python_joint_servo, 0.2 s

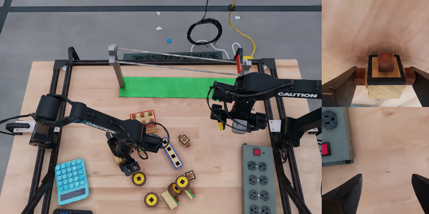R joints -15 79 60 -72 -15 -91, 11 -240 130, -25 5 -97, 22 98 0, 56. L joints -7 117 75 -66 13 -34, -74 180 19, -19 33 -92, -87 -49 1, 58. Camera -304 2 1023, 41 1 -91, 0 -100 -1
right.servo_j([-0.253, 1.373, 1.052, -1.263, -0.255, -1.594])
right.gripper.move(0.056)
left.servo_j([-0.114, 2.046, 1.305, -1.152, 0.230, -0.593])
left.gripper.move(0.058)

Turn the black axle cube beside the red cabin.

left.servo_j([-0.114, 2.000, 1.351, -1.239, 0.230, -0.593])
left.gripper.move(0.017)
